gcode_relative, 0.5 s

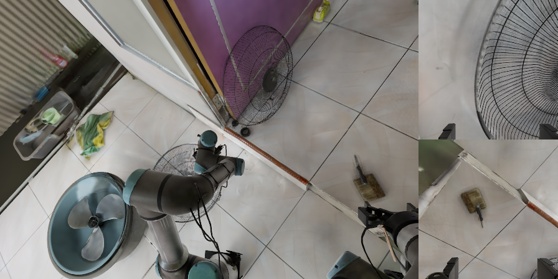R 263 -228 590, 49 1 -87, -1 100 1, 88. L 593 478 121, 16 44 -88, -81 57 14, 88. Camera 152 -11 1350, 35 32 -88, 10 -95 -31

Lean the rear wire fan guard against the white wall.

T2 G91 G1 X-0.5 Y-4.4 Z-0.9 A0.1 B-0.6 C-0.1 S87.6
